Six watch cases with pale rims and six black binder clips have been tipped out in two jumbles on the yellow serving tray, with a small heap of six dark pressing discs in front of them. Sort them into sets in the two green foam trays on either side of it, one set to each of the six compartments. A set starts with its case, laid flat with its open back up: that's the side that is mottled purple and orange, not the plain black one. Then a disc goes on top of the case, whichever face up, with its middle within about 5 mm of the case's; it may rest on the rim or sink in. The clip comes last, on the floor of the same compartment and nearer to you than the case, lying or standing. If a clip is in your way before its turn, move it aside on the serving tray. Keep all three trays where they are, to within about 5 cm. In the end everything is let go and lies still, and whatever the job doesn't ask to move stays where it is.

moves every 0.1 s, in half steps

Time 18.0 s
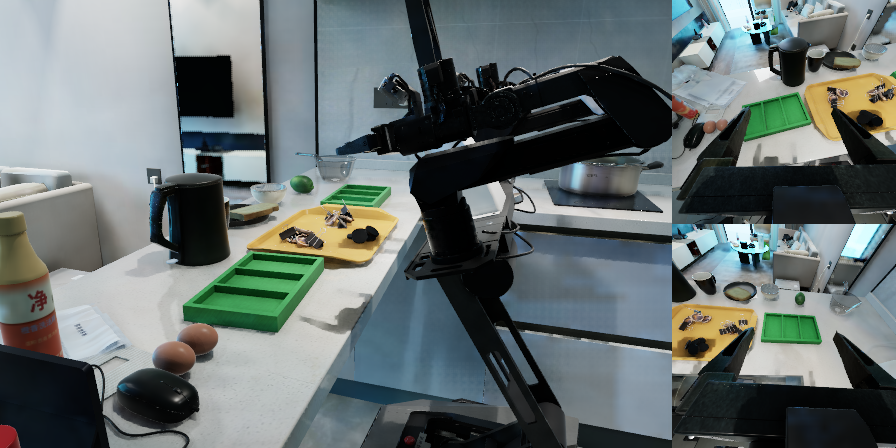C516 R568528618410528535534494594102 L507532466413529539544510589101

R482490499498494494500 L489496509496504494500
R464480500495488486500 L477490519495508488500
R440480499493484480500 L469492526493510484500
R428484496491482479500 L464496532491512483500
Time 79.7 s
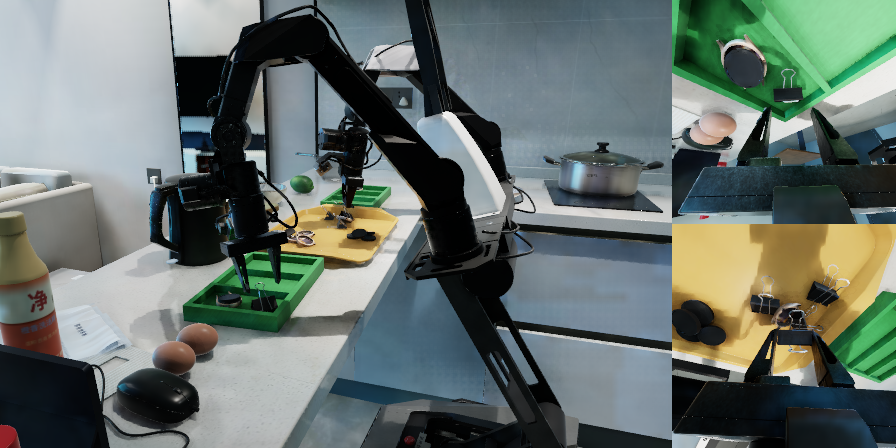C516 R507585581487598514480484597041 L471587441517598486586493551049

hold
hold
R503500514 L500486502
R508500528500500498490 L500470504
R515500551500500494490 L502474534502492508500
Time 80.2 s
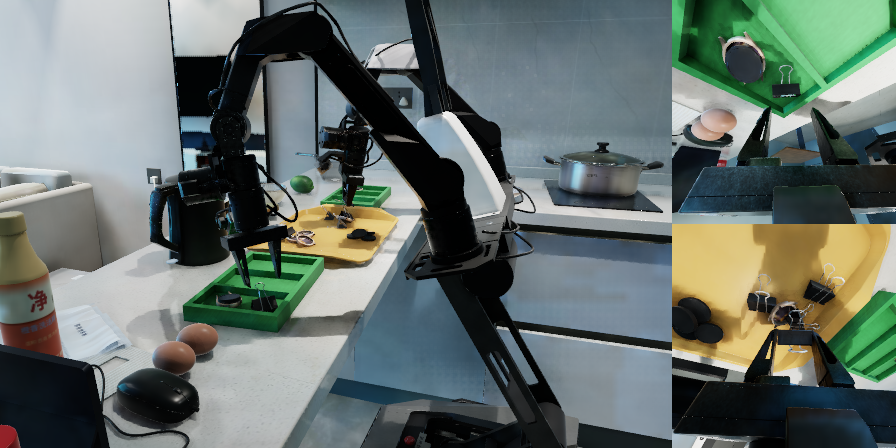C516 R508584583487598514479484596041 L471584442516598486585493553049

R518504569498500492490 L505486562503486512500
R513502557 L511496559506494508500
R515502559500502494490 L513502559506496508500
R519504563498498492490 L514506567505488510500
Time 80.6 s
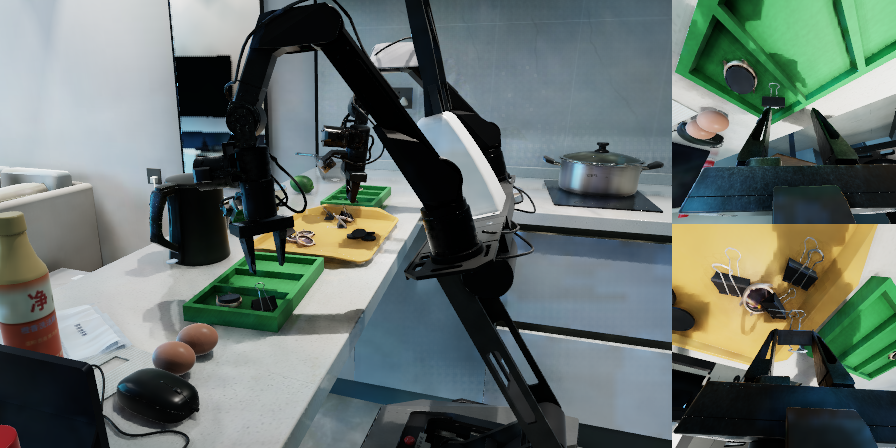C516 R511584594491599512477486596041 L472583453510599490580498560049

R522504577498500492490 L518506581505490510500
R513502553 L513504551504496506500
R513504551500502496490 L511504551504496506504
R517506557498498494490 L513506563505488510500
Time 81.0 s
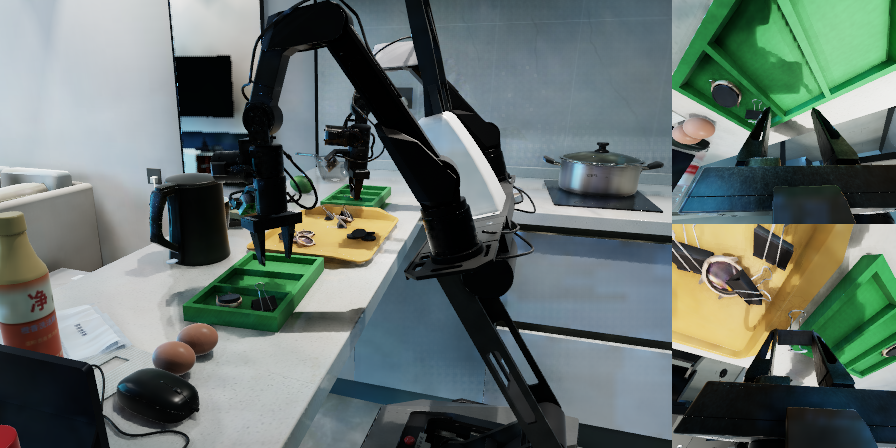C516 R514585605495599511475488596041 L474584464504600494575501566051

R524506575501502490490 L516508581507490512500
R515502551500502494490 L513504551504496506500
R515504549498502494490 L513506549504496506500
R519504559498498494490 L513506561506488508500
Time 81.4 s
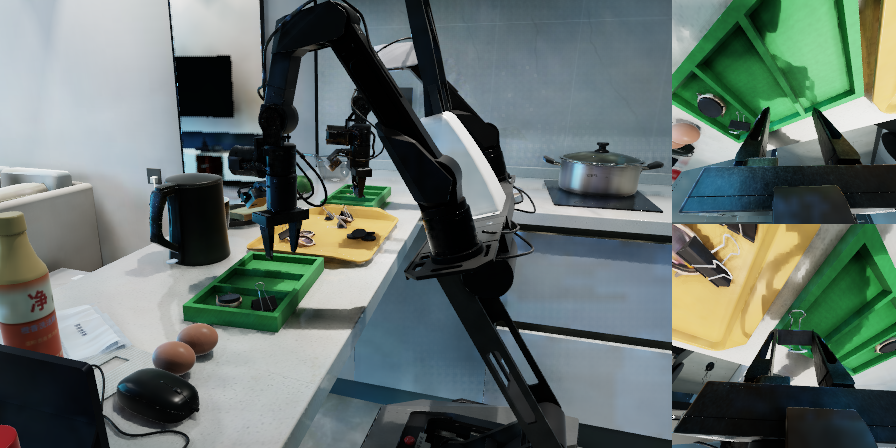C516 R517585615499599511473489596041 L475585476498600498569503572052

R526506578500502492490 L518508579507492510500
R519504551500502494490 L513506551504496506500
R517504549498502492490 L515506551504496506505
R519504557496498492490 L515508561506488508505
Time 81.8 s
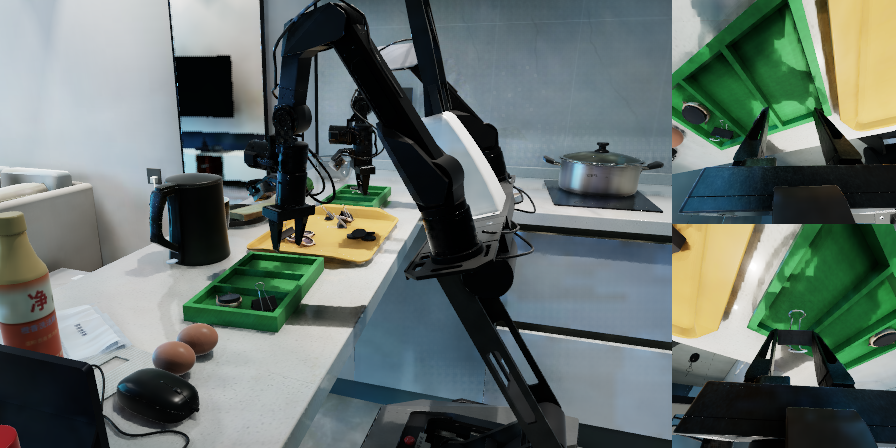C516 R520586625503599510471492595041 L477585487491600501563505577055

R522506575498502492490 L520510579508490508500
R517506551500502494490 L515510549504496504500
R519508549500502492490 L513508551506496504500
R521506557498498492490 L513506563508490508500
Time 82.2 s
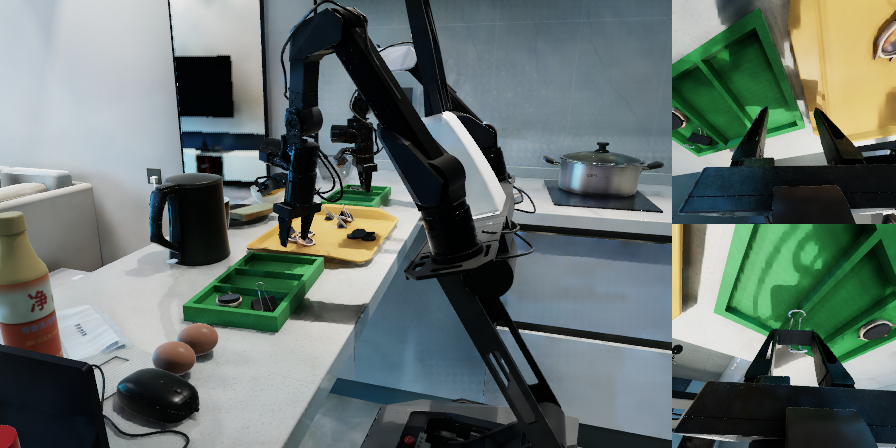C516 R523586636507599510470493595041 L479586498486599505557504582056

R526508574499502490490 L518508579509490511500
R517506549498502494490 L513508553506496506500
R517506549498502494490 L511506553506496506500
R521506557496500492490 L511506565508488508500
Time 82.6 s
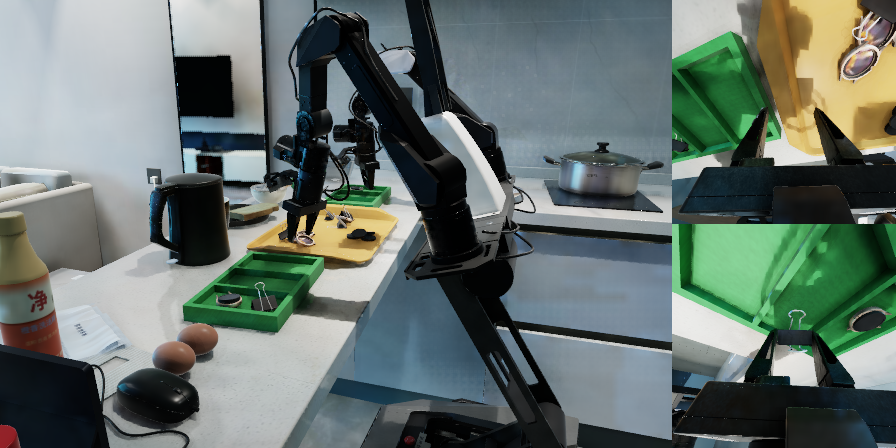C516 R527586646511599509469495595041 L480587509479597508551504586056

R524506573499502490490 L516506581510490509500
R517506549498502494490 L513506553506496506500
R516506541498500496490 L510504545506496506500
R516504539498498494490 L510504545506492504500
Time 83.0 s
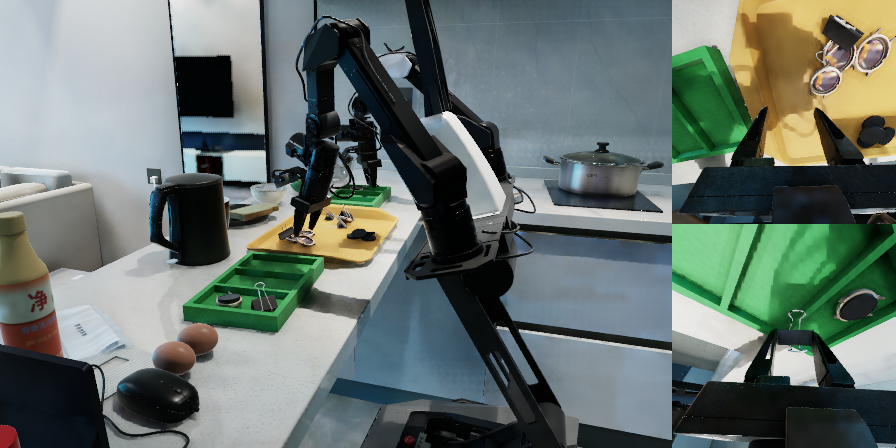C516 R529587656515599508468497595041 L482587520474596511546502589056

R518506543498502494490 L511504549506494504500
R516506537 L510504541504496504500
R514506529498502496490 L508504530504498504500
R511504523 L509504525504498502500
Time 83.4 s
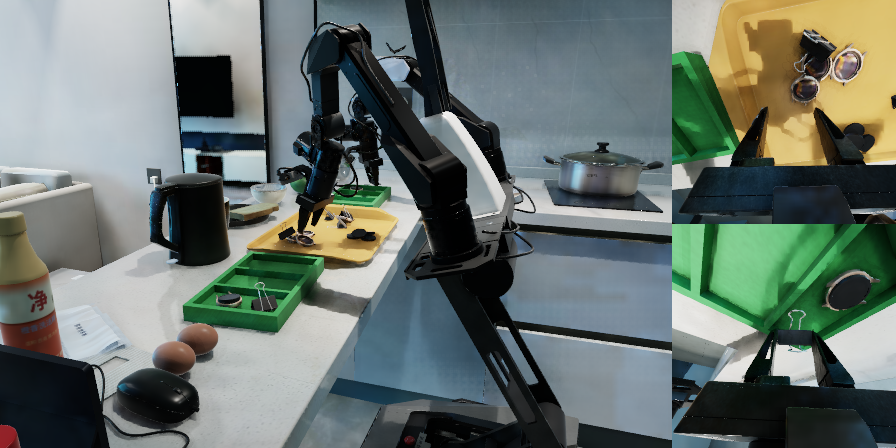C516 R531587662517598508468498595041 L483587526471595514543500590056

R509504519498500496490 L507504520504496502500
R509504517 L505502520
R509504517 L505502520
R509504517 L505502520502498502500
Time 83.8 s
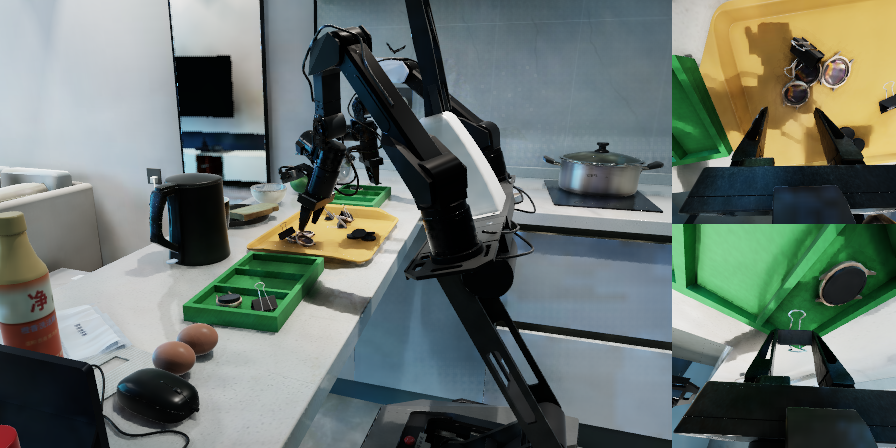C516 R532587665518598507468499595041 L483587530470594515541499591056

R509504517498500496490 L507504516
R507504510 L507504510
R506506504 L506502506
R506504502 L504502502
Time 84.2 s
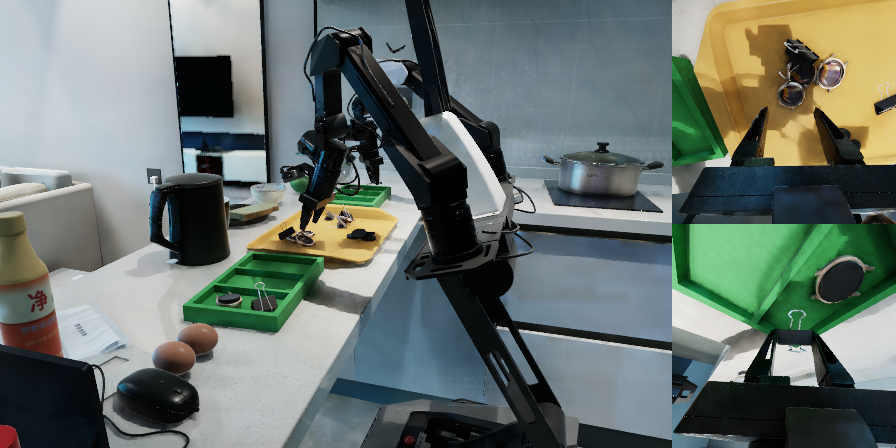C516 R532587666519598507468500595041 L483587531469594516541498591056

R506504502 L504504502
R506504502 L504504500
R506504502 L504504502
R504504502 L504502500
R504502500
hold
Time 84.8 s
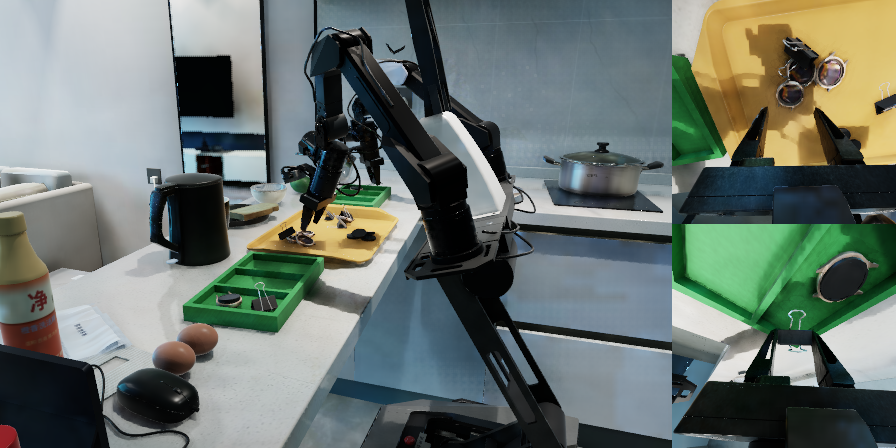C516 R533587666520598507468500595041 L484587532469594515541498591056

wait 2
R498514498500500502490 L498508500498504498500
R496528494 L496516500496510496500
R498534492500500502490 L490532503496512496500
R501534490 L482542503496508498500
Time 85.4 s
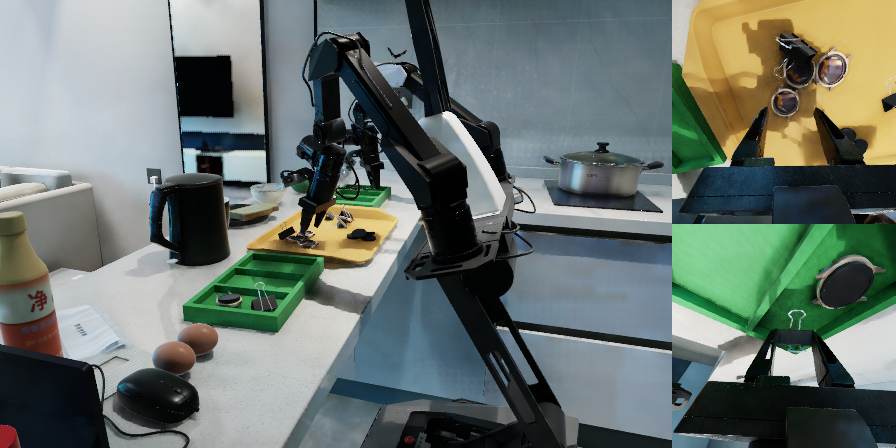C516 R533592667518598507468499595041 L484591532472595515546500589056

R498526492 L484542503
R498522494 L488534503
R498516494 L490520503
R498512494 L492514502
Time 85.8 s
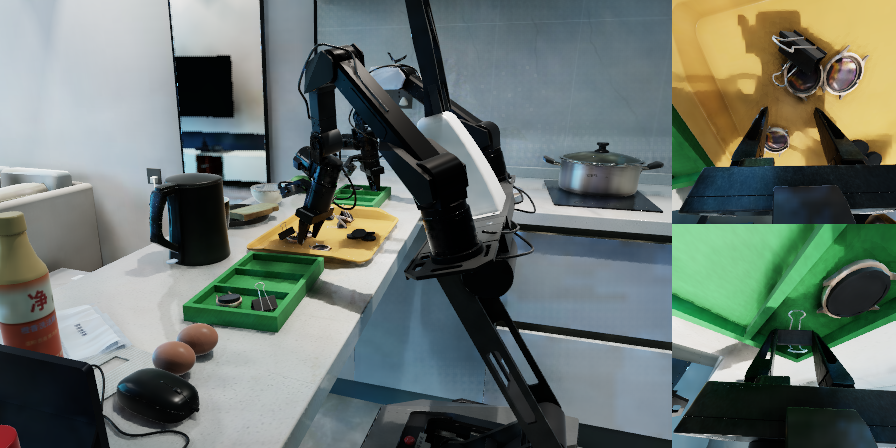C516 R533595666518598507468499595041 L482597533472595514547501588056

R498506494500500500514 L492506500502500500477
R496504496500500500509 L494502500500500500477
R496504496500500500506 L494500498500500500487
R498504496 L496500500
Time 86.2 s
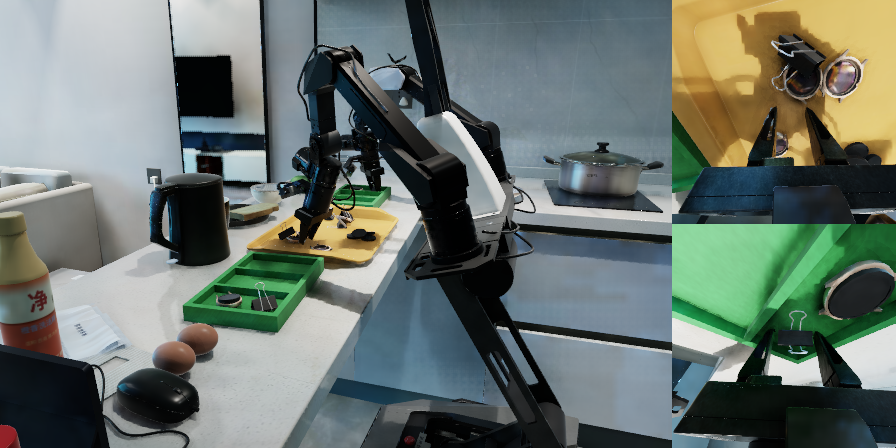C516 R533595666519598507468499595050 L482597533472595515547500588034

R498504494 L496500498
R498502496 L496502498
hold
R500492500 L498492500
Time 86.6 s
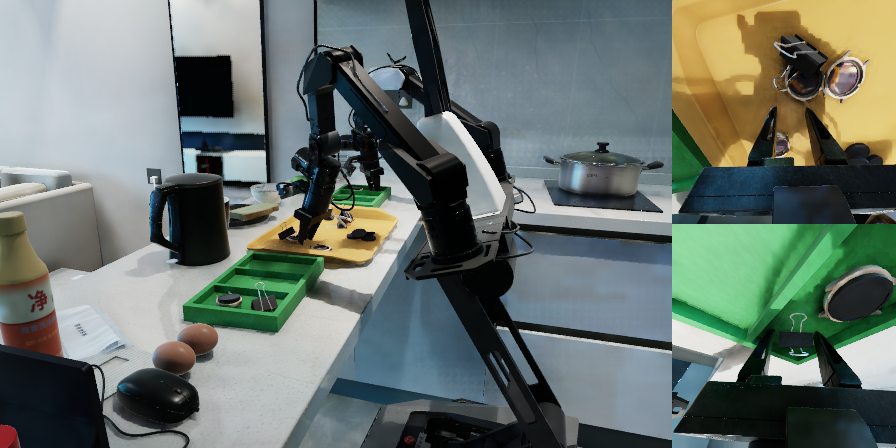C516 R533596666518598507468499595050 L481597533472595515547500588034

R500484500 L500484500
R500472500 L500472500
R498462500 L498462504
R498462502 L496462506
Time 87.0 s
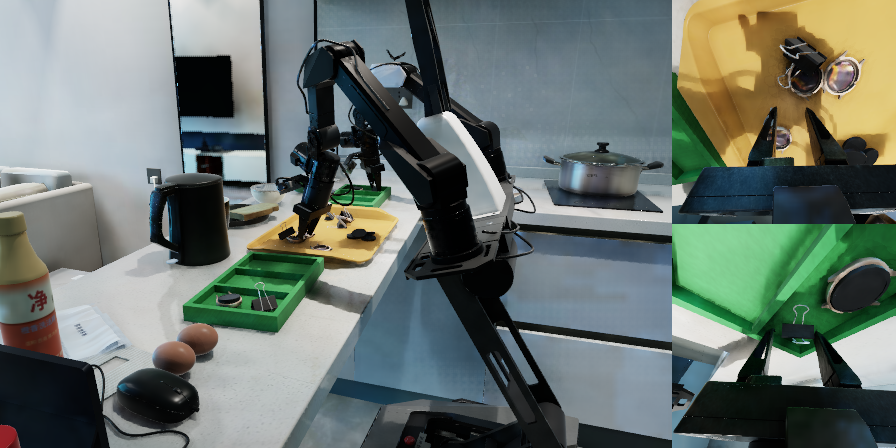C516 R533592665519598507468500595050 L481593532473595514547501588034

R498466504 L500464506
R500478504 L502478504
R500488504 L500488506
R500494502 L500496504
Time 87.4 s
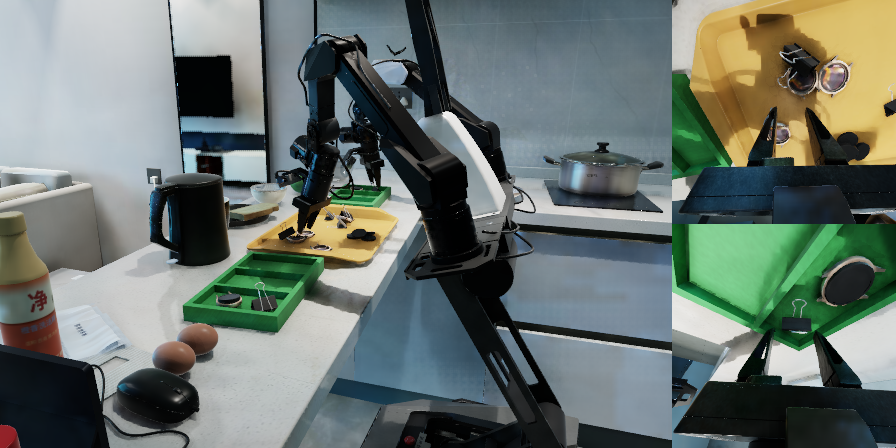C516 R533589665519598507468500595050 L481590533473595515547500588034

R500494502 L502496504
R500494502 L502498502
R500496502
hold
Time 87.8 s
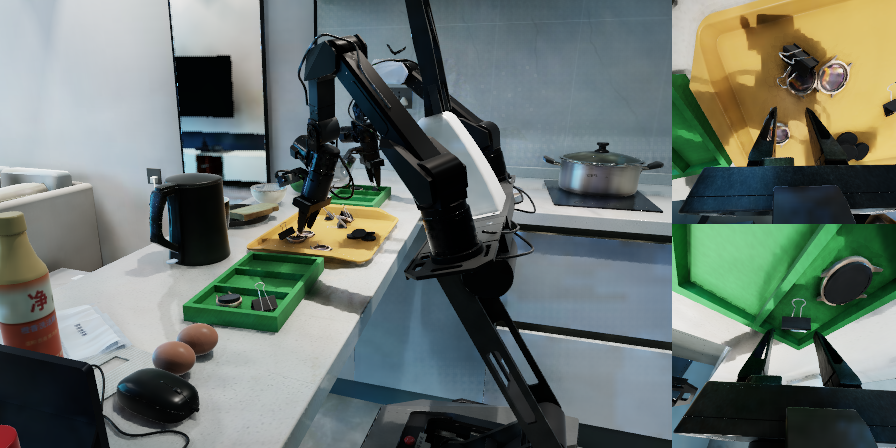C516 R533588665519598507468499595050 L481590533473595515547500588034

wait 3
L504498496498504498500
L508496492496508496500
L513494485494518494507
L517492479494522494507
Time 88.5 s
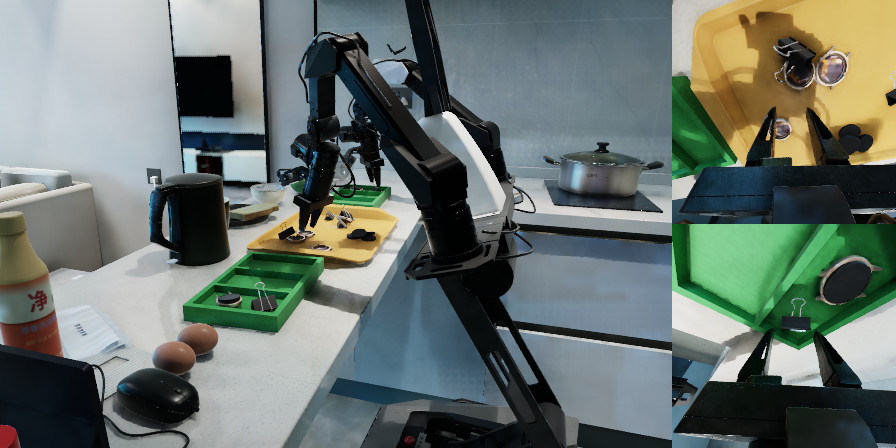C516 R533588665519598507468499595050 L483589532476596515555501584038

L520494471492526492516
L524496463493530488512
L522496463493528488512
L520496465492526492506
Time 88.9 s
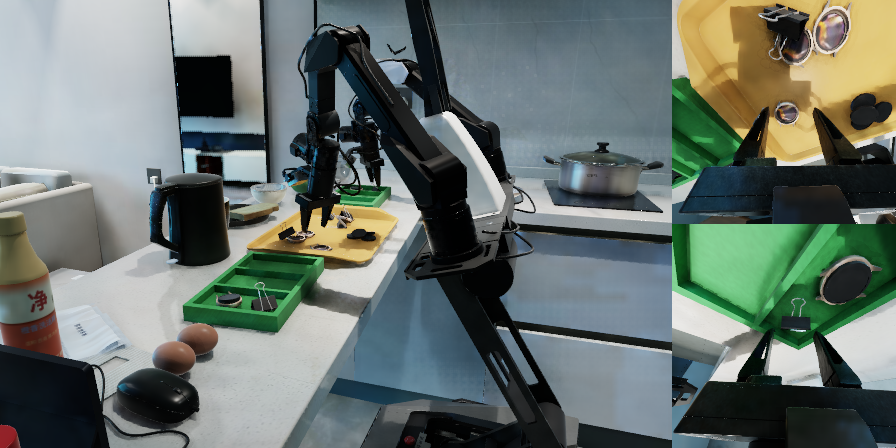C516 R533588665519598507468499595050 L488587526485598514571500570055

L515498475494520494500
L513502477496514494500
L509502480498512494500
L509502480498512494500
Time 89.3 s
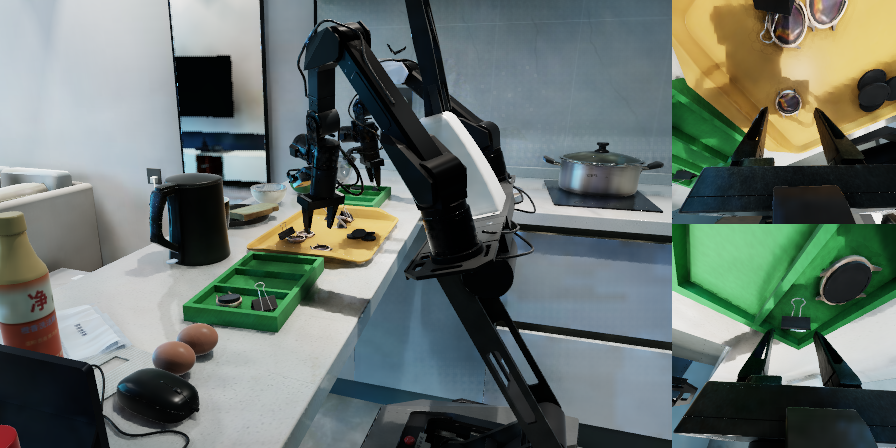C516 R533588665519598507468499595050 L490587523490599514579499562056

L507500482498512496500
L509500482496512496500
L509502482496512494500
L507502486498508496500
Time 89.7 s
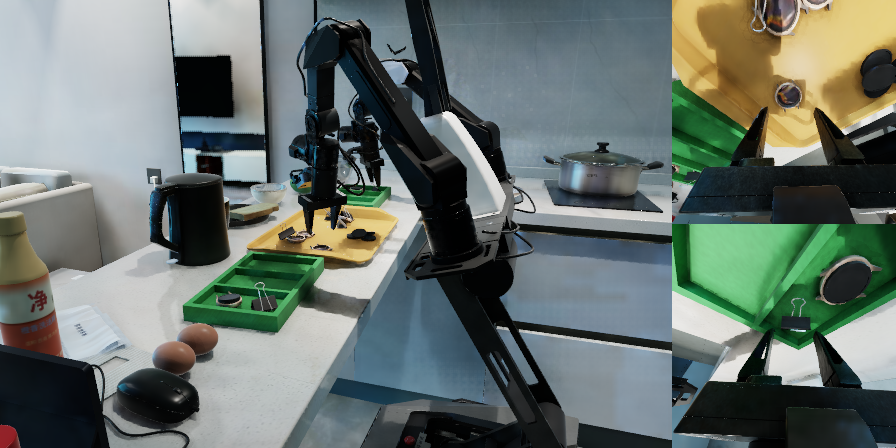C516 R533588665519598507468499595050 L492587521494599513583498555056

L503502490
L500502494
L500502496
hold
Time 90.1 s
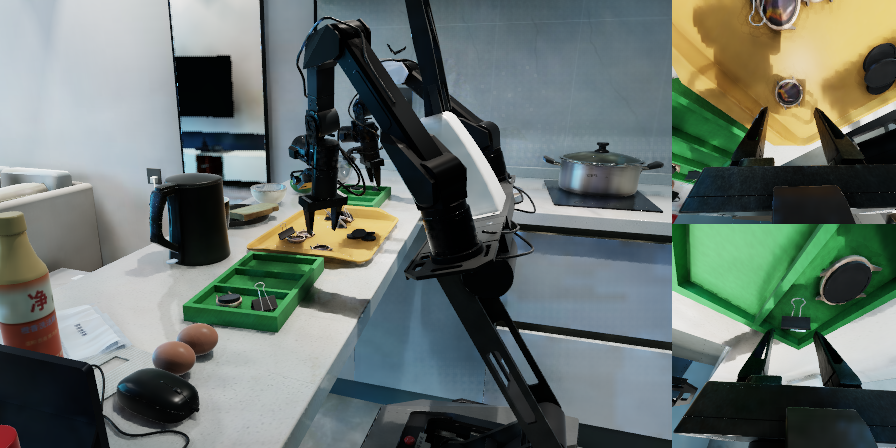C516 R533588665519598507468499595050 L492587520495599513584497555056

hold
hold
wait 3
L498512504498504502500
L497526510496508502500
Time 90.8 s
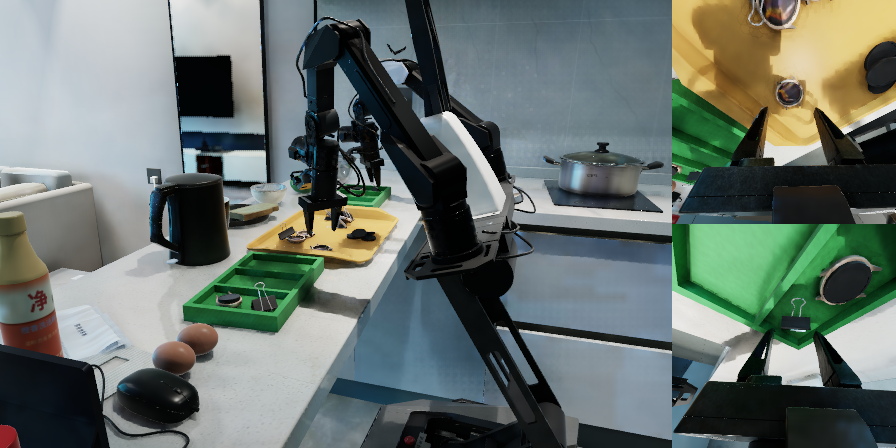C516 R533588665519598507468499595050 L492588520495599512585498553056

L498542506496506502500
L498548504496504500500
L500540502
L500534500
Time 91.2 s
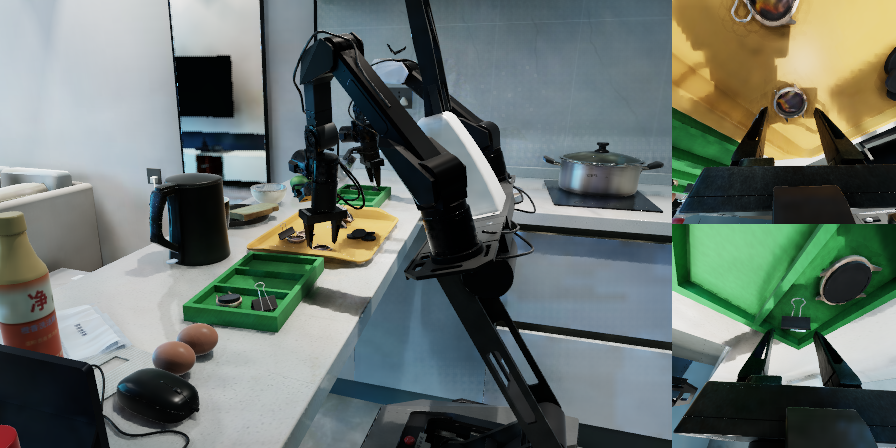C516 R533588665519598507468499595050 L492596521495599511586499551056

L498520504
L498514502
L498508502500500500477
L500504502500500500477
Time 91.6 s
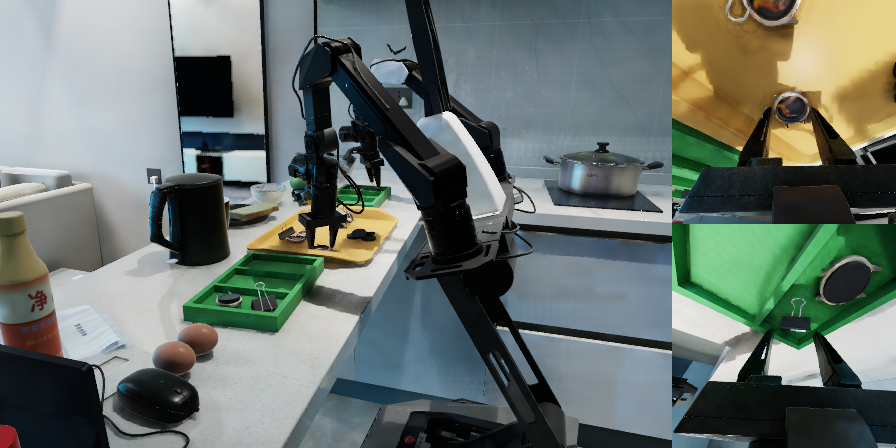C516 R533588665519598507468499595050 L492598521495599510586499551045

L500502502500500500487
L500502502500500500490
L498502502500500500490
L498502502500500500490
L498494502
L498486502
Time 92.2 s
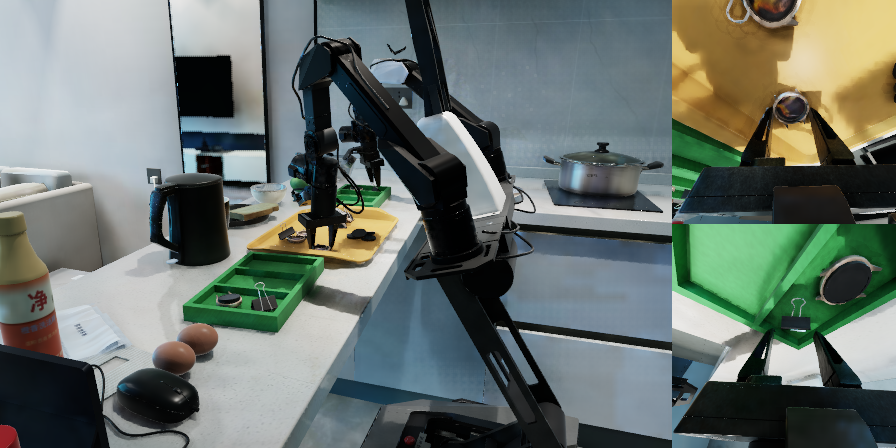C516 R533588665519598507468499595050 L492598521495599510586499551044

L498472502
L500462502
L498462504
L500466504
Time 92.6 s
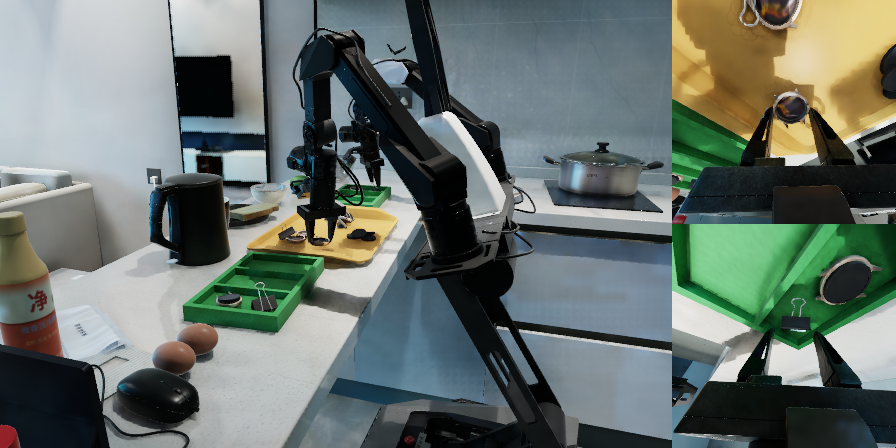C516 R533588665519598507468499595050 L492593520496599510586499551044

L502478504
L502488504
L502496504
L502496502
L502496502
L502496502
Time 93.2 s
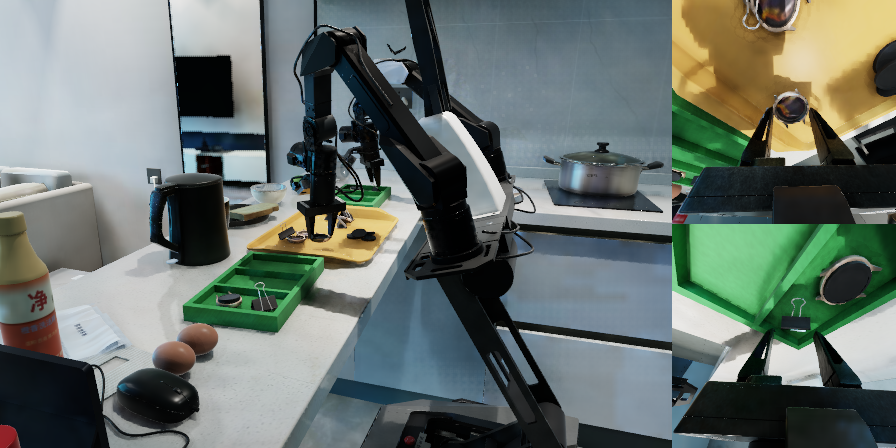C516 R533588665519598507468499595050 L492591521496599510586498551044

hold
hold
hold
R498486498 L496498494
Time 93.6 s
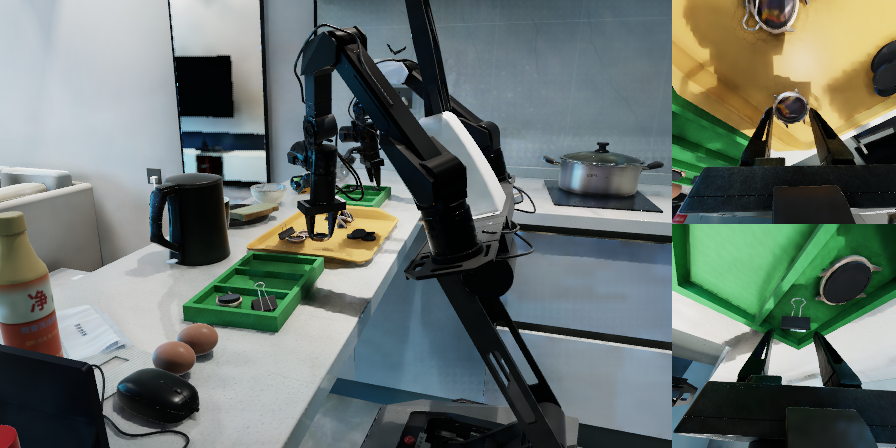C516 R533588665519598507468500595050 L492590521495599511586499551044

R498470496498500502500 L491496485
R486470469496496506500 L487494477500502500490
R473478446496494508500 L484494471
R477490449496494506500 L489496477
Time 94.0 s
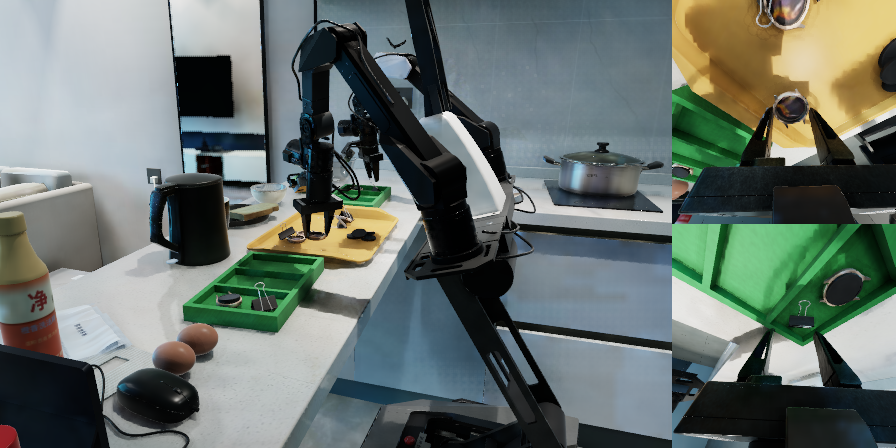C516 R530583660516599505466500594050 L489589518495599511587499550044

R475498443494492506500 L489496475500502500490
R471500436494494506500 L490496471
R466498424494492508500 L484496467500502500490
R464498422494490508500 L480496465
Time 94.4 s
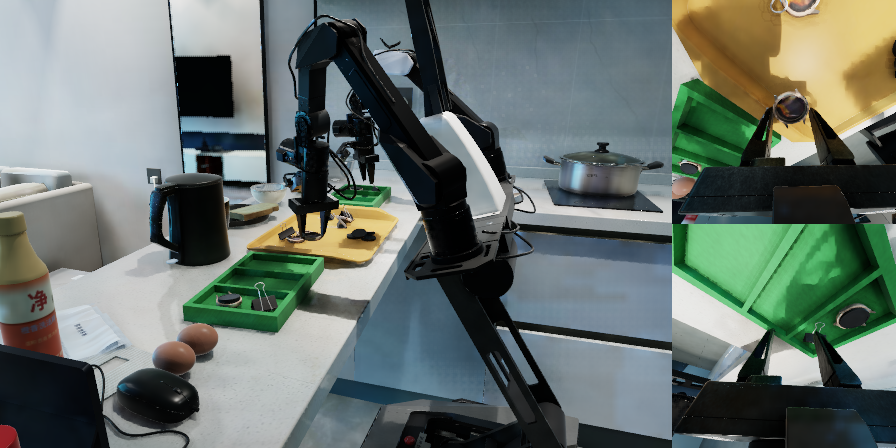C516 R525583648511599502462502593050 L487588513495599511588499548044

R466500424494490508500 L478496461500502500490
R466502424493492510500 L478496459500502500490
R466502422493492510500 L478496459502502500490
R466500422494490508500 L478498459
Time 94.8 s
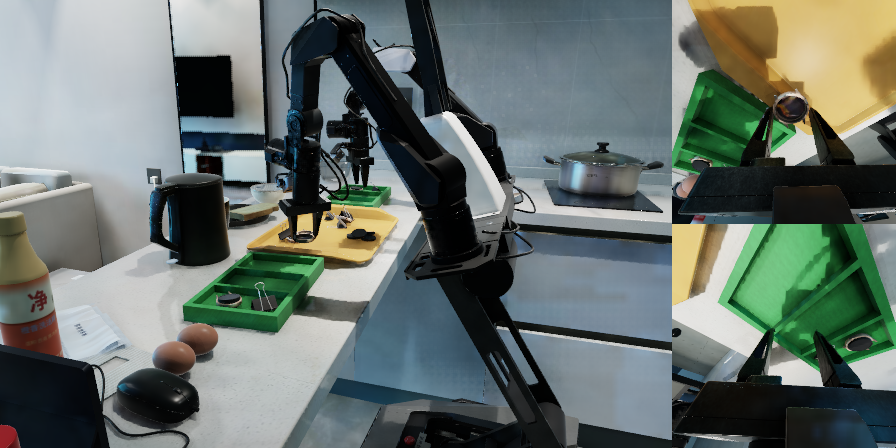C516 R519583636506600499459503591050 L483587508495599512589499545044

R466502424494490508500 L476498457500502500490
R466504424493492510505 L476498457500504500490
R468504422493492510505 L478500457
R470504422494490508500 L478500457500502500490
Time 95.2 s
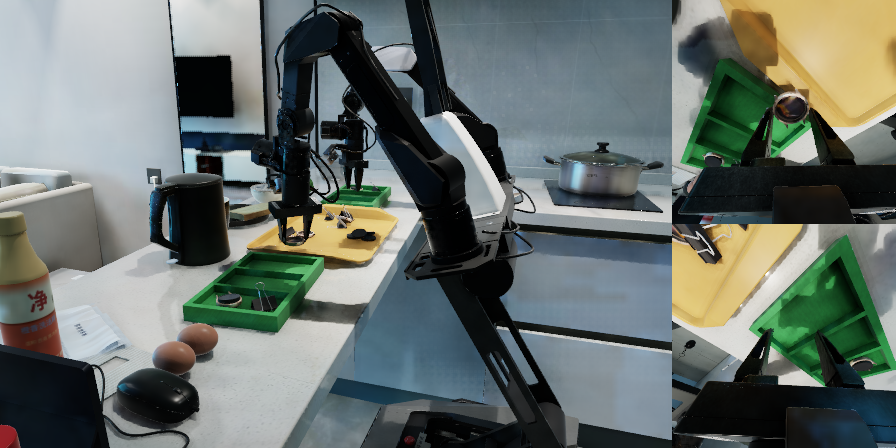C516 R512583621500600495453504588054 L478586500495599513591499542044

R468504422494490508500 L478502457
R468506422494490508500 L478502457500502500490
R468508422494492508500 L480502457
R468508422494492508500 L480502457500502500490
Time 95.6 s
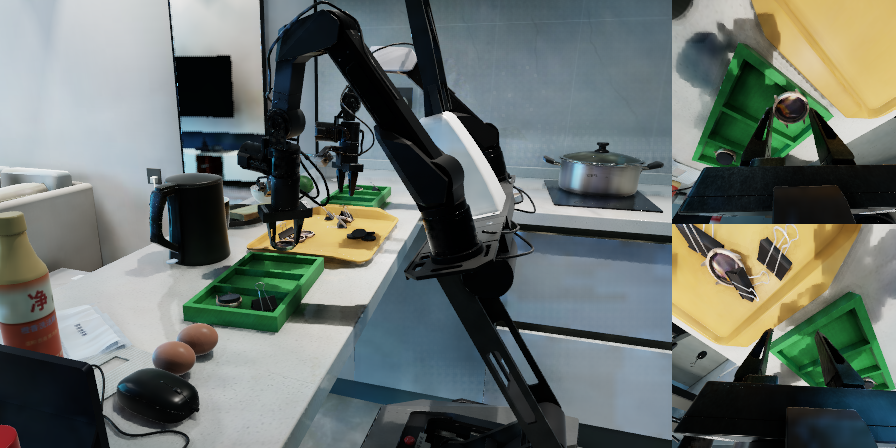C516 R506584607495600492449505586054 L474586493494599513592500540044

R468508422494490508500 L478502457
R468508422494490508500 L478504457502502500490
R468508422495492510500 L478504457
R468508422495492510500 L476504457500500500490
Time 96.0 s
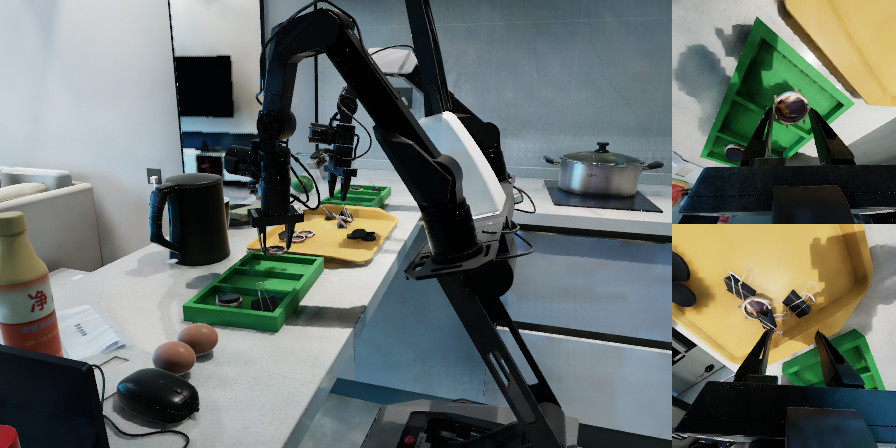C516 R500584593489599487444505583054 L470586485495599514593500538044

R470508420496492508500 L476502459500502500490
R470510422496492508500 L476504459
R470510422496490508500 L478506459500502500490
R470510422495492510500 L478506459
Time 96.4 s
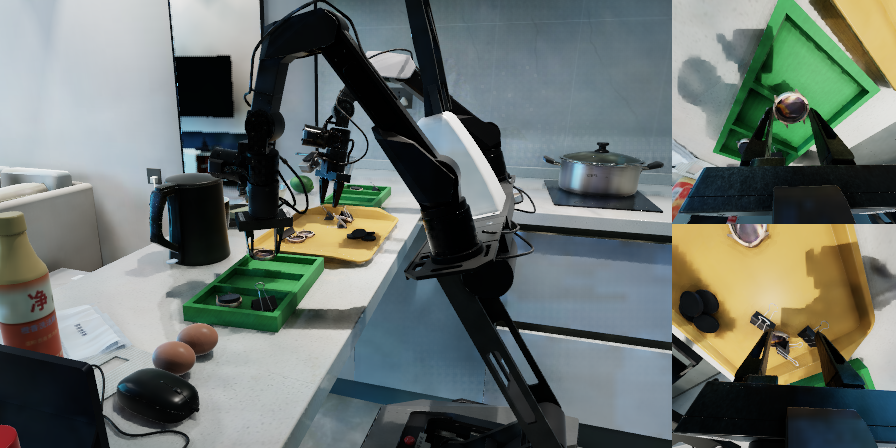C516 R495585581485598484440504580054 L466586479494599515594500535044

R468510422495492510500 L482504461500502500490
R470510422496492508500 L482504463
R470510424496492508500 L484504467502502500490
R485508449498494504500 L489504477
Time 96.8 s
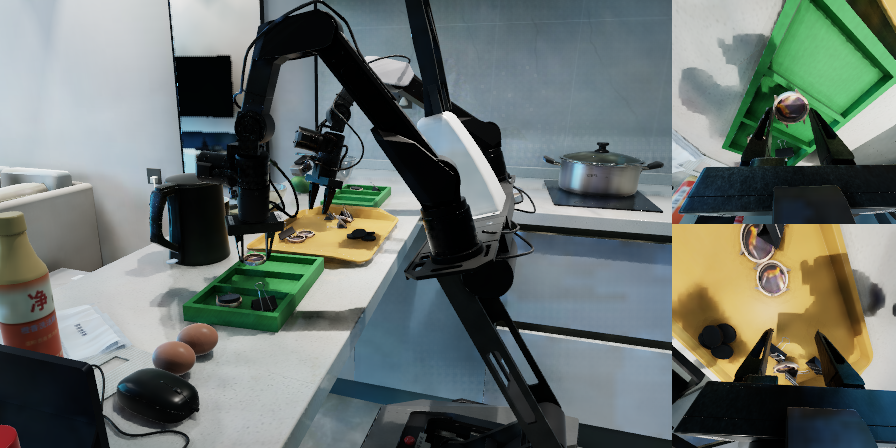C516 R488586566479596480436502577054 L462586472494599516594501533044

R488508457498496504500 L491504479
R486506459500496504500 L493504482
R486508455500496504500 L491504481
R492508458498496502500 L495504486
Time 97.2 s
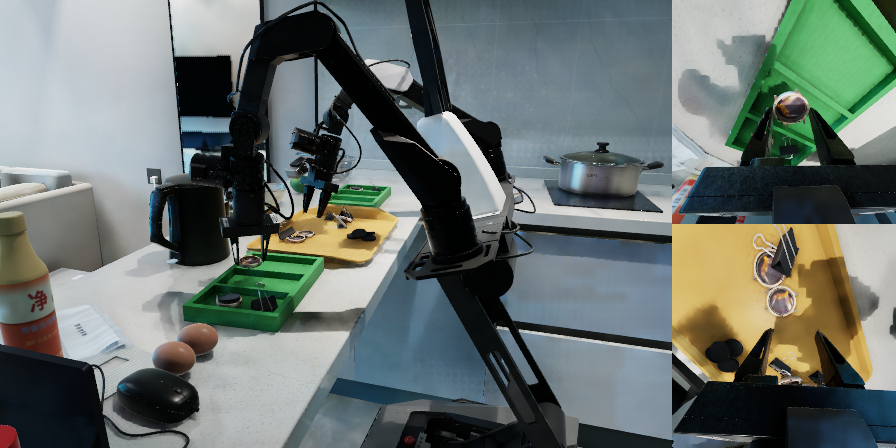C516 R485587559476595479434500575054 L460587469494599516594501533044

R494508468498496502500 L495504488
R495506476 L497504488500502498490
R497506478 L497504488
R497506480500498500500 L495504488
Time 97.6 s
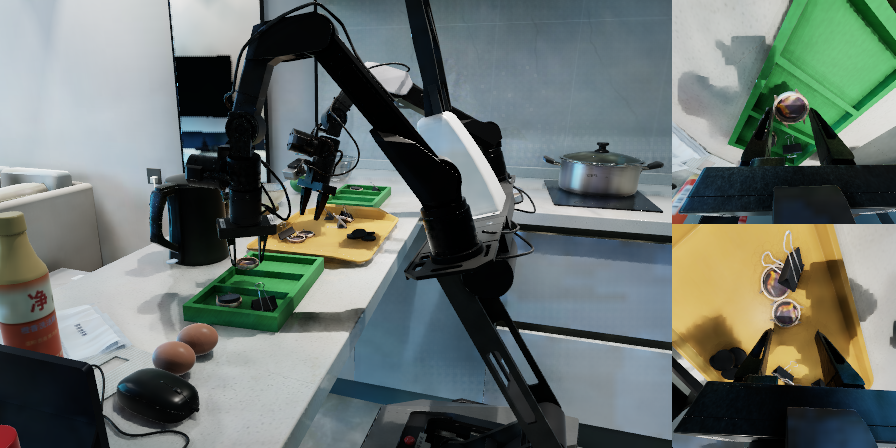C516 R483587555475594478433500575054 L459587468494599516595501532044

R497506480 L497504488
R499506480500498502500 L497502488
R499506480 L497502490500502500490
R501504486 L498504492
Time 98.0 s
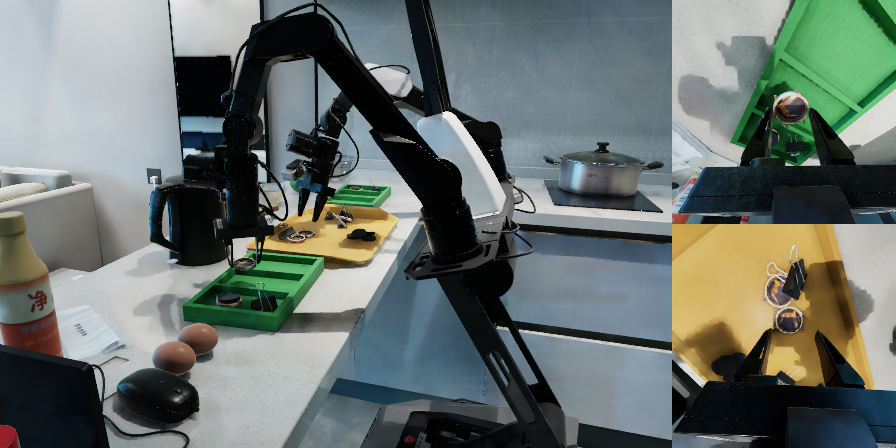C516 R482587553474594477433499574054 L458586467494599516595501532044

R502506492 L500504494
R502504494 L502504496
R502504494 L502504496
R504504496 L502504496
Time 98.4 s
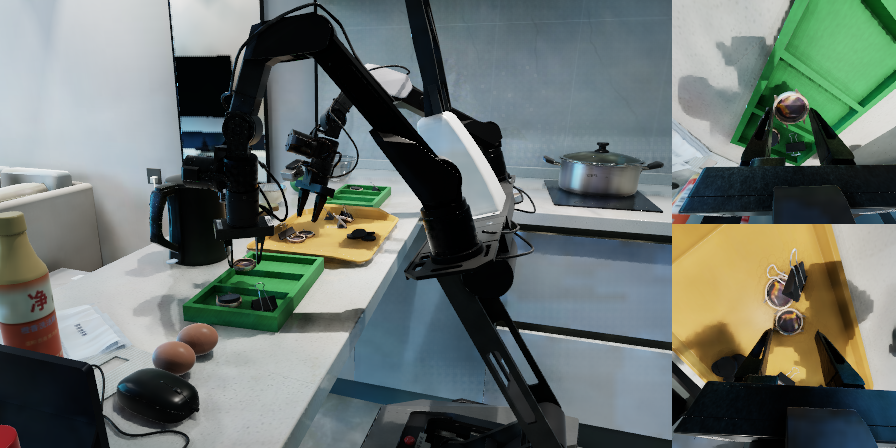C516 R482588552474594477433499574054 L458587466494599516595501531044

R504504496 L502504496
R504504496
R502504496
hold
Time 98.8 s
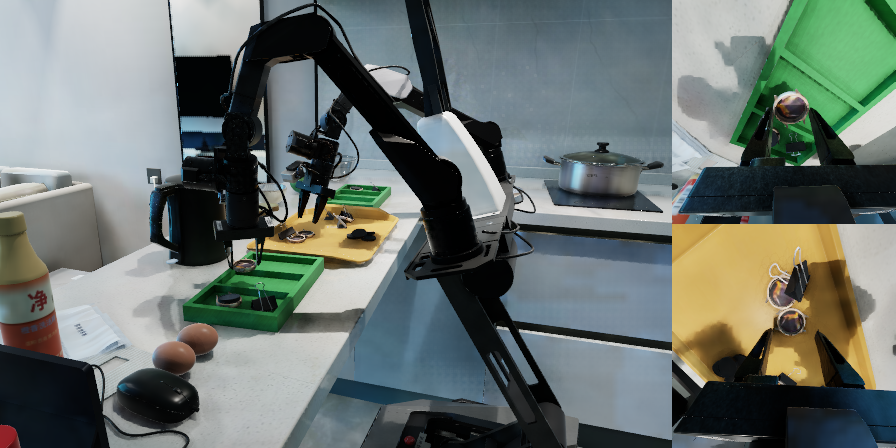C516 R482588552475594477433500574054 L458587466494599516595500531044

hold
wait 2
R500514500498500502500 L502514502500500498490
R500530500496502502500 L504526504500500496490
R498540498 L508532504
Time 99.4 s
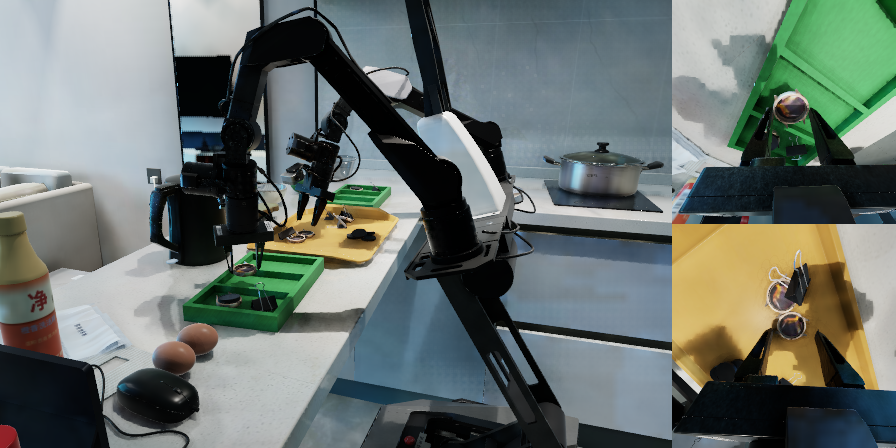C516 R482591551473593476433499574054 L459590466495599516595500531044

R492544496 L508530504500500496490
R490538497 L506524502
R490528497 L504520502
R492516500 L504514504
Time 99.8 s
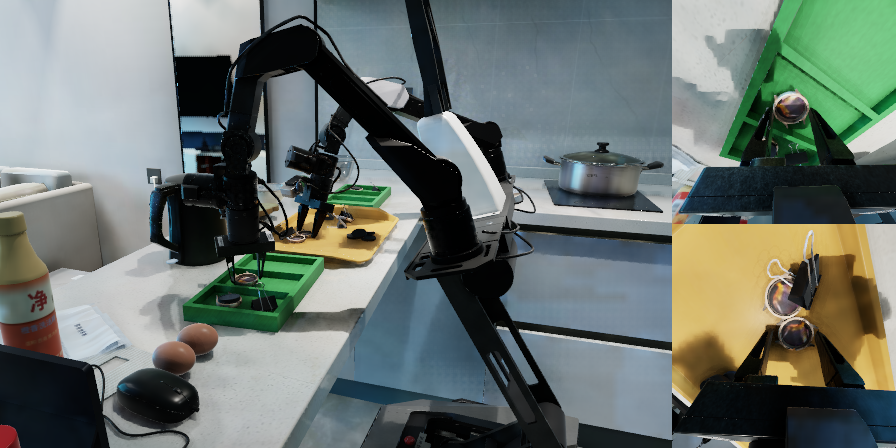C516 R481597550474594477433500574054 L459594465496599515595498532044

R492510502 L504510504
R494504502498500502480 L502504504500500498514
R494502504498500502480 L502502504500500498508
R496502504500502500488 L500502504
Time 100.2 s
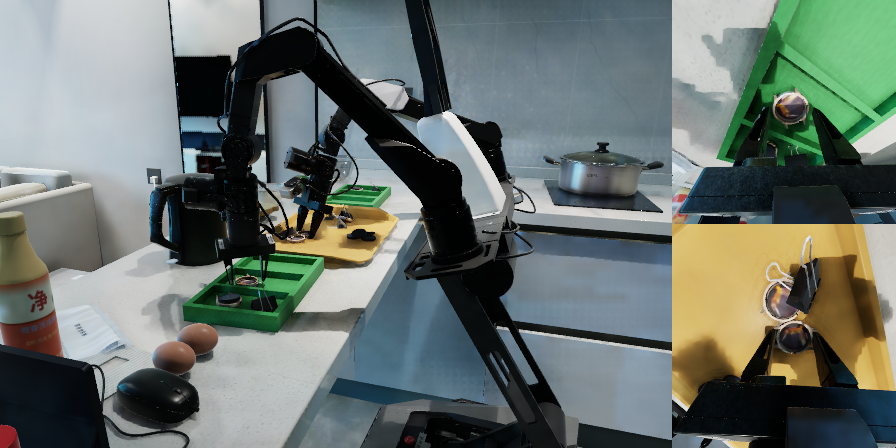C516 R480598549473593476433500574045 L459595465497599515595498532052

R496500504500502500490 L500500506
R498502504500500500490 L500500506
R498502504500500500490
R500494504 L500492502
